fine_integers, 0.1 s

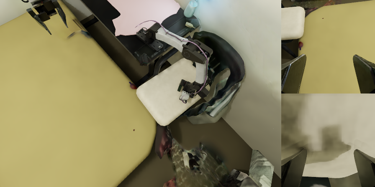R 15 -779 97, 1 13 -99, -27 95 12, 84. L -404 -49 518, -29 -94 -20, -96 30 -2, 84. Camera -538 -662 1111, 25 11 -96, 65 -76 8
1491,-77933,9723,-4301,30775,1989,8395,-40373,-4871,51815,10965,-15132,9219,8399

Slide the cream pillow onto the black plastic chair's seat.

617,-79703,15534,-4253,30890,990,8693,-40363,-4868,51811,10966,-15134,9221,8673
